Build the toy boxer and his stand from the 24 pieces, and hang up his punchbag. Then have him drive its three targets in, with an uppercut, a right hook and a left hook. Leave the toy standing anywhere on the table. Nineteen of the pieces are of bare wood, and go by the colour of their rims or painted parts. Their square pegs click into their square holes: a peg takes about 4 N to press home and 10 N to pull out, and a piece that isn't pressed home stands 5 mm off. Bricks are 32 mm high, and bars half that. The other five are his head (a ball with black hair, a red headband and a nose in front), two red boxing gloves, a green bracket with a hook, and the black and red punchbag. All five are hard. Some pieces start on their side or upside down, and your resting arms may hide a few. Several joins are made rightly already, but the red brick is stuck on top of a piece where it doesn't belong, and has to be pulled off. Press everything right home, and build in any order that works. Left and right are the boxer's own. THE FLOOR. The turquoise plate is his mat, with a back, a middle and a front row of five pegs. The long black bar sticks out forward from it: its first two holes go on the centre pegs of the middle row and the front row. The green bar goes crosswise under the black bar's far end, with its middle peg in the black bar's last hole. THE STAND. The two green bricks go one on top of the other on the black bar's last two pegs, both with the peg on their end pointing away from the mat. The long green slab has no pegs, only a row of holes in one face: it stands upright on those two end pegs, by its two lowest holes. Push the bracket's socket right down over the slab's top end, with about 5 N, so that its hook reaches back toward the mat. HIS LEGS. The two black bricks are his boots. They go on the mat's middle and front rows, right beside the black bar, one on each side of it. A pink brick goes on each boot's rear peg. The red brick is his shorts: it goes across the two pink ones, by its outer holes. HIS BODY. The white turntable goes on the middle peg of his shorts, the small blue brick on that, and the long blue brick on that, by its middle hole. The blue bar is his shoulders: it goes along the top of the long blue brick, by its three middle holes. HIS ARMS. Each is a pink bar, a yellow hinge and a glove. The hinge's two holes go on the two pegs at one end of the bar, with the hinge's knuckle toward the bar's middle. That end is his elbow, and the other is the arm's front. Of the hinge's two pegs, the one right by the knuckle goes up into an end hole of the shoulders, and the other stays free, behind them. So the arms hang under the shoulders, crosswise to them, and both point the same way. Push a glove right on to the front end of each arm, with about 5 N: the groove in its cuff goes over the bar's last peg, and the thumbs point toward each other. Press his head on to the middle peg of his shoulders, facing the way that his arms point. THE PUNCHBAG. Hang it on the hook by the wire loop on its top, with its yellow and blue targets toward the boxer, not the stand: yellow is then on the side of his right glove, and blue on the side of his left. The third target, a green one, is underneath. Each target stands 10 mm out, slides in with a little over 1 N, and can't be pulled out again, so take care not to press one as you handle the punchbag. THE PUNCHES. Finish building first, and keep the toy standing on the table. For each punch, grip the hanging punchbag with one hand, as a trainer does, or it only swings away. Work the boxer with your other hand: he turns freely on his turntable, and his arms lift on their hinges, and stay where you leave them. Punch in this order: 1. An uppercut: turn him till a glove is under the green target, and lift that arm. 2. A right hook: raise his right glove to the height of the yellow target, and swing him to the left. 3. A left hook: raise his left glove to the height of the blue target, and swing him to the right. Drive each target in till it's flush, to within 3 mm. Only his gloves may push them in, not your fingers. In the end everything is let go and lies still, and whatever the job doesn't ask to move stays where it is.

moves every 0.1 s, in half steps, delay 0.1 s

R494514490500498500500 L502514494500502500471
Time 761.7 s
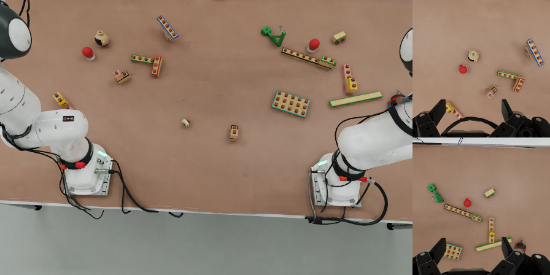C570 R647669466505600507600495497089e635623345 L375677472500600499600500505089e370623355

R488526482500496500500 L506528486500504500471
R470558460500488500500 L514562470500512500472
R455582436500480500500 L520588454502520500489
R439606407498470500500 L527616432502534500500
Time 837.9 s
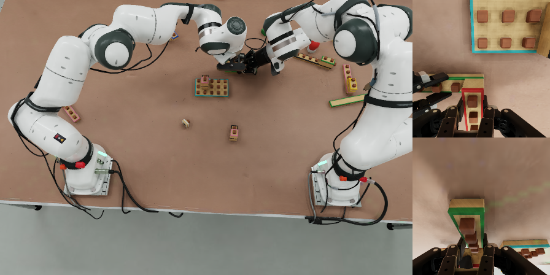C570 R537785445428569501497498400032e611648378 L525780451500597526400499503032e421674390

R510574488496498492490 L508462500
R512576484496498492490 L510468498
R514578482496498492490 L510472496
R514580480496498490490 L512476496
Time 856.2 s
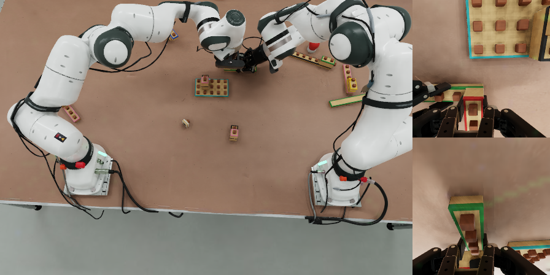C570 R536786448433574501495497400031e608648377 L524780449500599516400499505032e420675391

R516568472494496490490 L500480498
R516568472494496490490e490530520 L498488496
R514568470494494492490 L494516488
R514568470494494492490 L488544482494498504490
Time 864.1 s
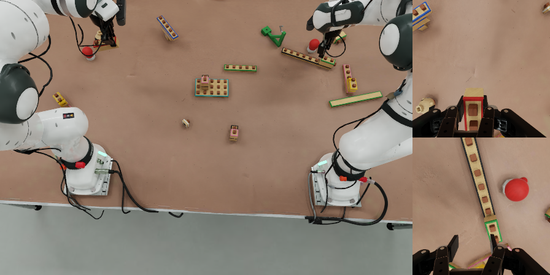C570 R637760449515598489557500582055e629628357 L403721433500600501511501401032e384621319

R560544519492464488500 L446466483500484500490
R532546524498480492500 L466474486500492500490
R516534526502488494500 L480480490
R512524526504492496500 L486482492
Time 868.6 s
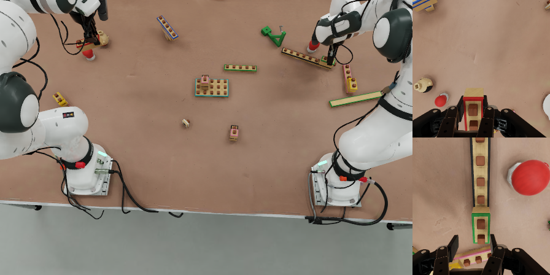C570 R648774449523597489539501592055e630633366 L392716430500600500520500402032e384623313

R520554512
R516542514
R514530514
R512522516
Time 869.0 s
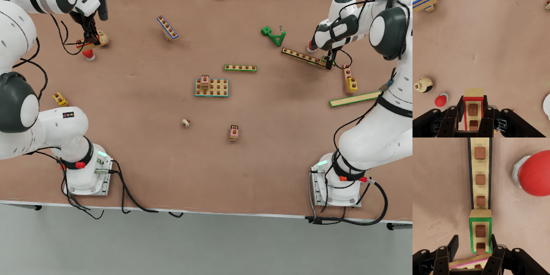C570 R649780448523597489539501592055e630635369 L392716430500600500520500402032e384623313

R512518516
R512518516
R512518516
R512518516
R512516514
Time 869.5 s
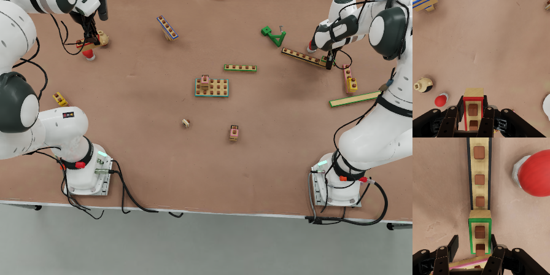C570 R649781448523597489539501592055e630636369 L392716430500600500521500402032e384623313

R508514512
R504508510500500500460
R500502508500498500460
R498498504500498500460
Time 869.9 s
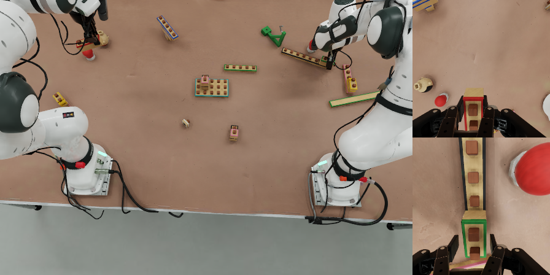C570 R651783450523597489540500592047e630637371 L392716430500600500520500402032e384623313

R498496500500498500461
R498496498500500500468
R498496496500500500468
R498496496500500500468
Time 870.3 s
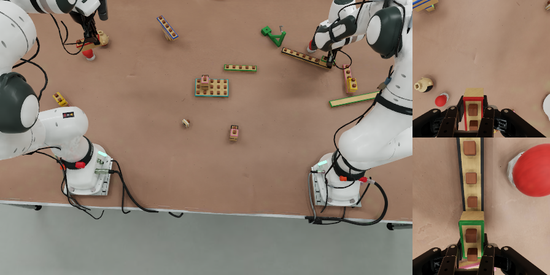C570 R651783450524597490540500592032e630638372 L392716431500600501520501402032e384623313

R498496496
R498496496
R498496496
R498496496
R498496496
R498496496
R498496496
R498496496
R498496496
R500496496
R500496496
R500496496
R500496496
R500498496
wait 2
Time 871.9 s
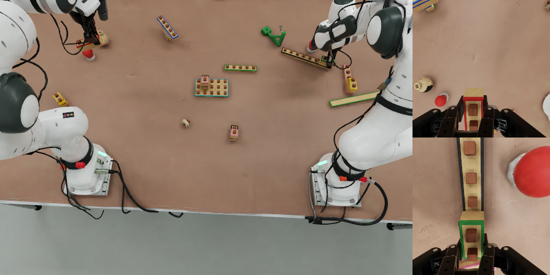C570 R650783450524597490539500592032e630637371 L392716430500600500520500402032e384623313

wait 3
R502494502
R502488502
R500466502
R500444500
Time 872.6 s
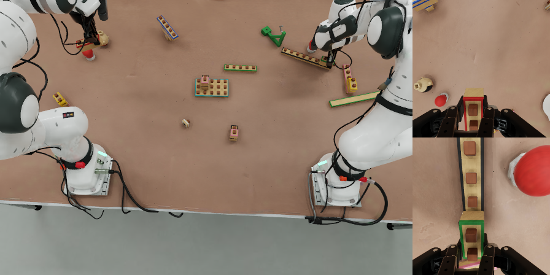C570 R650782450524597490540500592032e630637370 L392716430500600500520500402032e384623313

R458420500500484504490
R418402499498468508490
R366414493498444512490
R332432488496428514490
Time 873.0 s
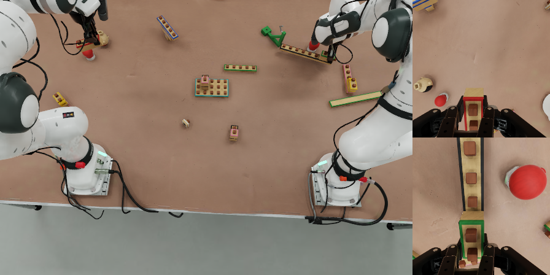C570 R647774451524597491536500593032e630633366 L392716430500600500521500402032e384623313

R316460484496414516490
R314478484496404516490
R318490490498396514490
R320494496502390514490
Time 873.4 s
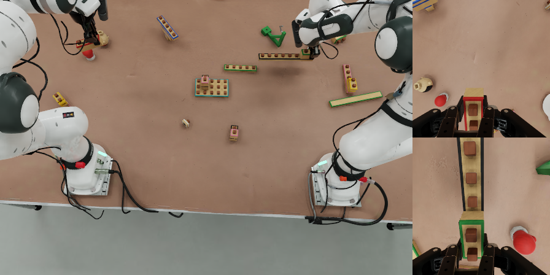C570 R621764449520598498497503600032e626628357 L392716430500600500521500402032e384623313

R320494498504386510490
R322492500506382506490
R320490500508384502490
R318488502510386500490
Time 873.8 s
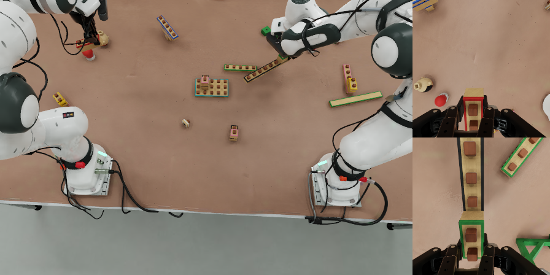C570 R589763447513599510438500578032e621628354 L392716430500600500521500402032e384623313

R316494506510394498490
R314500510510400496490
R316518516510414496490
R316538522508424496490
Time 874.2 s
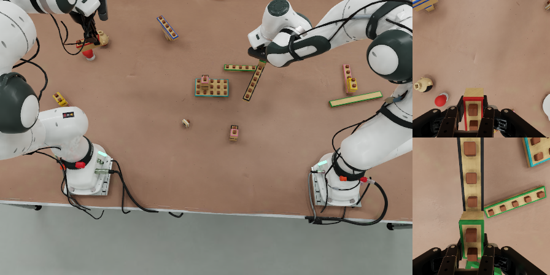C570 R563759444507597521406499535032e616628354 L392716430500600500521500402032e384623313

R354564525504444498490
R392580527502462500490
R436578531500478502490
R464566532498486502490
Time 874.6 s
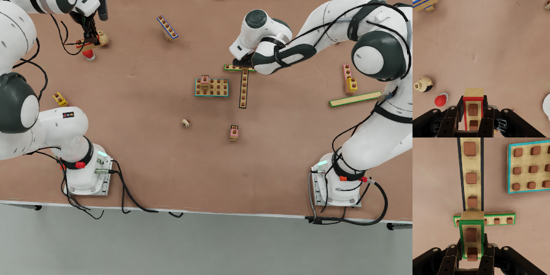C570 R544765443503596526400501509032e610633359 L391716430500600500521500402032e384623313

R478548530498492502490
R480532528
R480520524
R480516522
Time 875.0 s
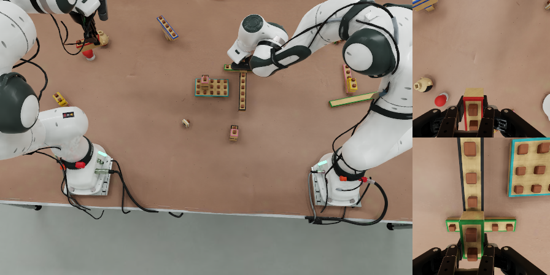C570 R543770444503597526400502506032e608636363 L391716430500600500521500402032e384623313

R480514520
R482516518
R482516518
R484516516
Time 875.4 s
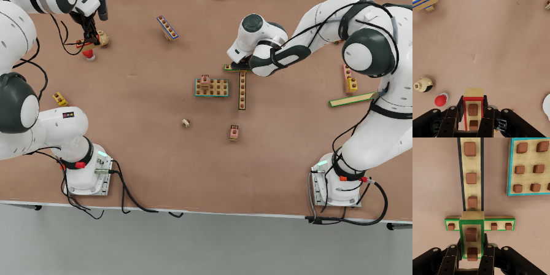C570 R542770445503597526400501505032e608637363 L391716430500600500521500402032e384623313

R488514514
R492510508
R496502504
hold
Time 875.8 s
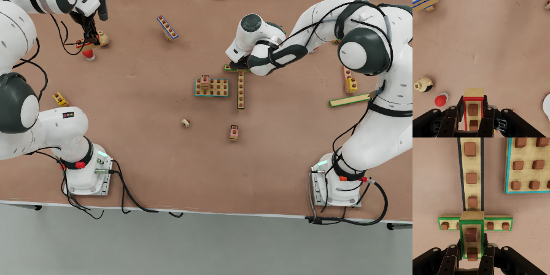C570 R540773447502597526400501504032e606639366 L391716430500600500521500402032e384623313

R502494496
R504494494
R504494494
R504494494
R504494494
R504494494
R504494494
R504494494
R504496494
R504496494
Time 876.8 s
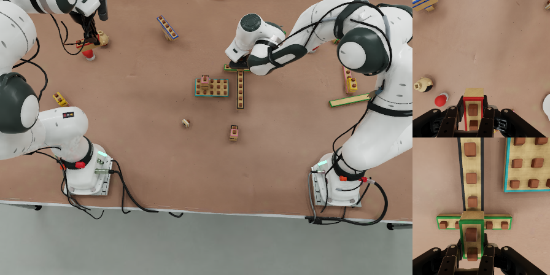C570 R540773448501597526400500504032e606639366 L391716430500600500521500402032e384623313

R504498494
R504500494
R502500496
hold
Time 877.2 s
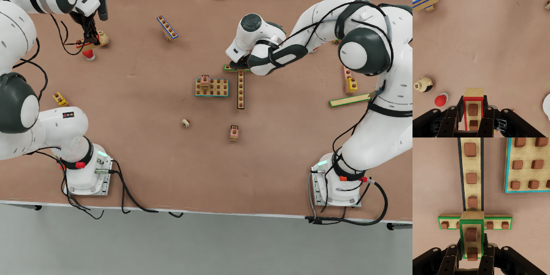C570 R540772447501597526400501504032e607639365 L391716430500600500521500402032e384623313

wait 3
R500502502
R500502504498500500490
R502504506496502500490
R502506508494500500490
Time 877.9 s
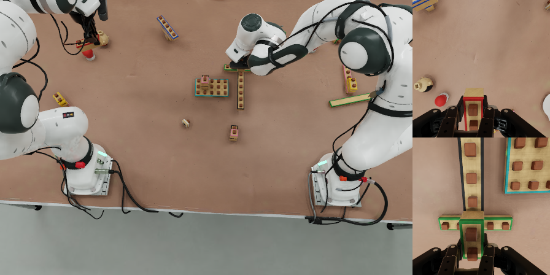C570 R540772447501597525400500504032e607639365 L391716430500600500521500402032e384623313

R502510510494500500490
R498512512494500500490
R496512512
R492514510
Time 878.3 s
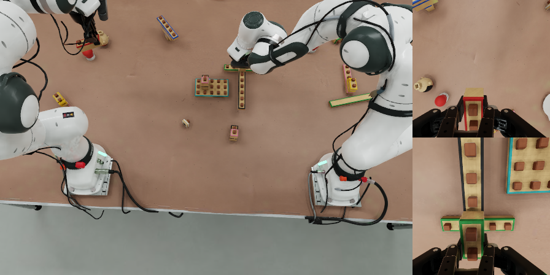C570 R541772447501597523400500505032e608639366 L391716430500600500521500402032e384623313

R490514510
R490514510
R490514510
R490516512
R490516512
R490514510
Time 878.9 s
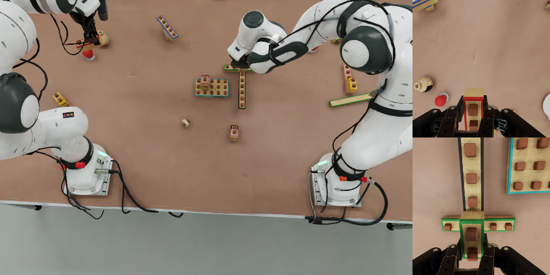C570 R542773447501598522400500505032e608639366 L391716430500600500521500402032e384623313

R492512508
R496506504
hold
R502498498
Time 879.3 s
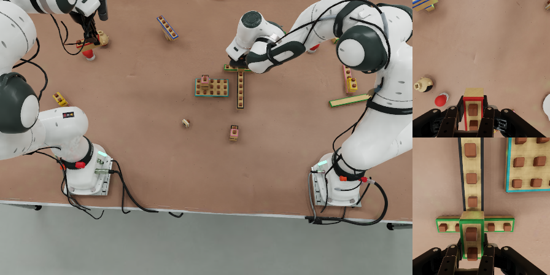C570 R540775449501598521400500505032e607641368 L391716430500600500521500402032e384623313

R502496498
R502498498
R502498498
R502498498
R504500498
R504500498
R502500498
R502502498
R504502498
R504502498
R504502498
R504504498
R504504498
R504504500
hold
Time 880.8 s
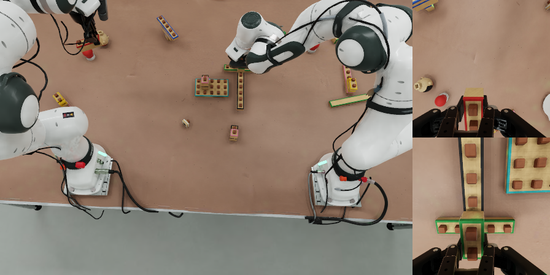C570 R540776448501598521400500504032e607641368 L391716430500600500521500402032e384623313

hold
hold
R498500502
R498502502
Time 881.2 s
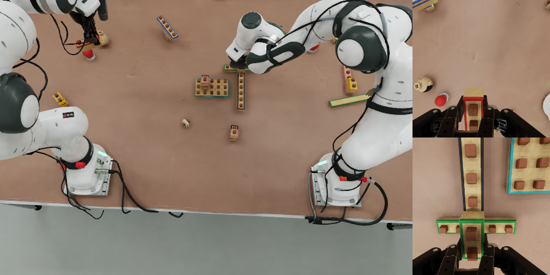C570 R541776448501598521400501504032e607641368 L391716430500600500521500402032e384623313

hold
R498502502
R498504500
R498504500
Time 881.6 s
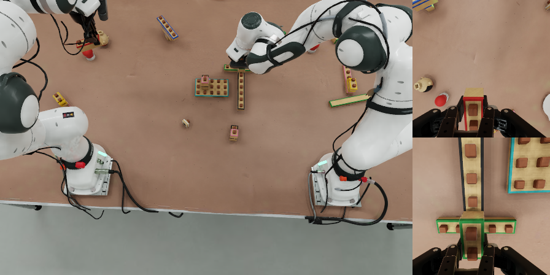C570 R541776448501598521400500504032e607641368 L391716430500600500521500402032e384623313

R498506500
R498506500
R498508502
R498510502
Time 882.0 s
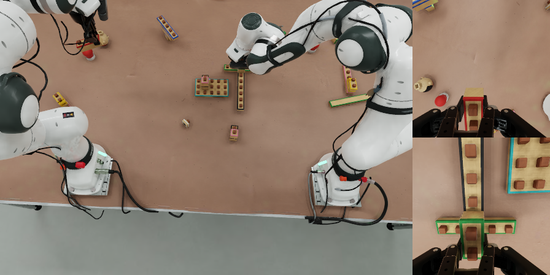C570 R541776448501598522400500505032e607641368 L391716430500600500521500402032e384623313

R498512502
R498510502
R498508502
R498504502
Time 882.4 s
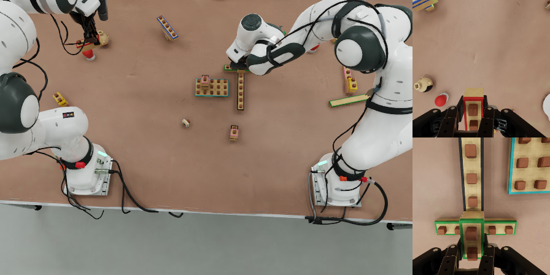C570 R541777448501598522400500505032e606642369 L391716430500600500521500402032e384623313

R498504502
R498502502
R498502502
hold
hold
R498500504
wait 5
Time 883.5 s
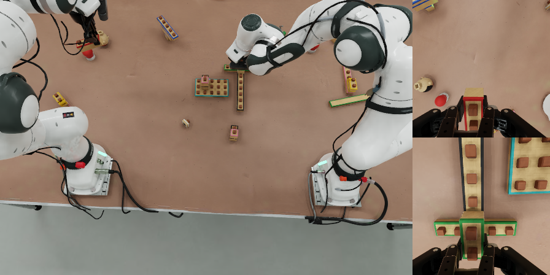C570 R541778448501598522400500505032e606642369 L391716430500600500521500402032e384623313

hold
R502508496
R504518494498500500490
R504526492
R506532488496500500490
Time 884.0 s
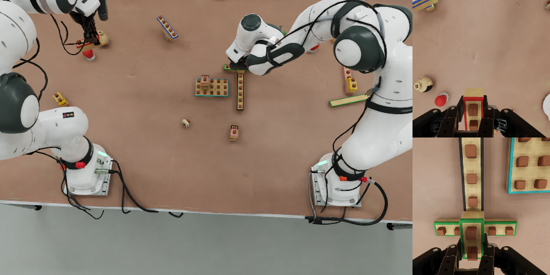C570 R540778448501598522400500505032e606642369 L391716430500600500521500402032e384623313

R506538486
R508542484494500498490
R508542484494500498490
R508542484494500498490
R506542484494500498490
R506542484494500498490
R508540484494500498490
R508540484494500498490
R508540484494500498490
R508540484494500498490
R508540484494500498490
R508540484494500498490
R508544484492500498490
R506546484492500498490
R506548484490500498490
R506552484488500498490
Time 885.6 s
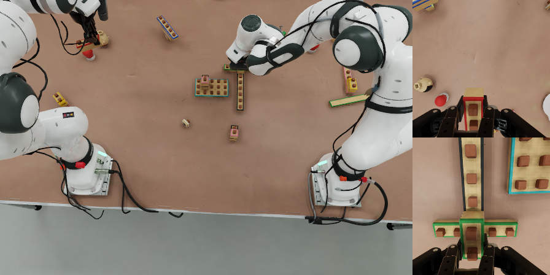C570 R540779448501598522400500505032e606643370 L391716430500600500520500402032e384623313

R506552484488500498490
R506554482486500498490
R506554482486500498490
R506554482486500500490
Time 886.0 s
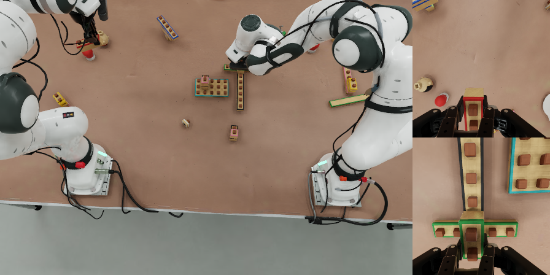C570 R540779449501598521400500505032e606643370 L391716430500600500520500402032e384623313

R506554482486500500490
R506554482486500500490
R506554482486500500490
R506554482486500500490
R506554482486500500490
R506554482486500500490
R506554482486500500490
R506554482486500500490
R502522490494500500490
R498492498500500500490
R498492498
R498492498
R500494496500500500524
R500494496500500500524
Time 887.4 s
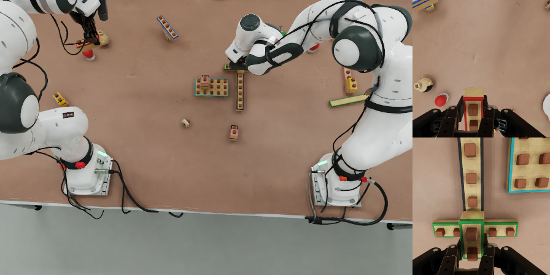C570 R540779449501598521400500505032e606643370 L391716430500600500520500402032e384623313

R502494496500500500524
R502496496500500500518
R504496496500500500505
R504496496
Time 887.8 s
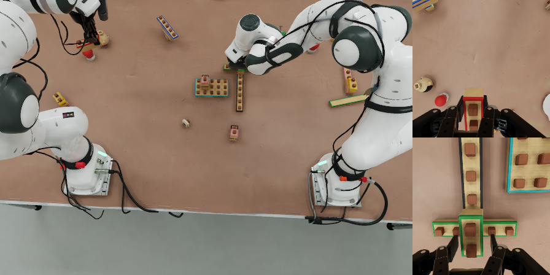C570 R540779449501598522400500505056e605643370 L391716430500600500520500402032e384623313

R504496496
R504496496
R504496496
R504496496
R504498496
R504500494
R504500494
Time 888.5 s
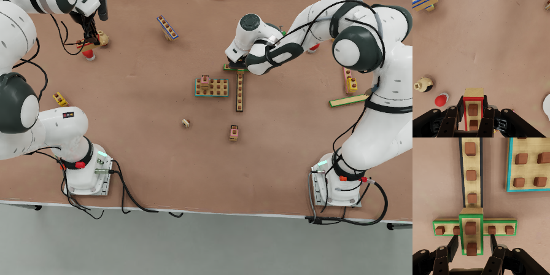C570 R540778449501598522400500505056e606643370 L391716430500600500520500402032e384623313

R502500496
hold
hold
hold
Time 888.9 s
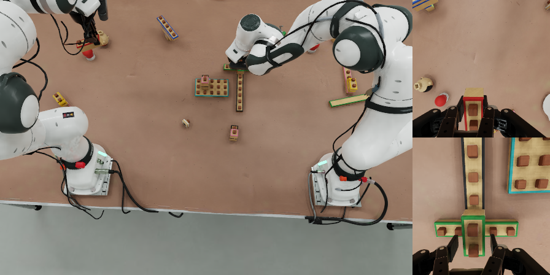C570 R540778449502598522400501504056e606642369 L391716430500600500520500402032e384623313

hold
R498496498
R498490498
R498470492
R498450488
R498414460496500500500
R499384432494498498500
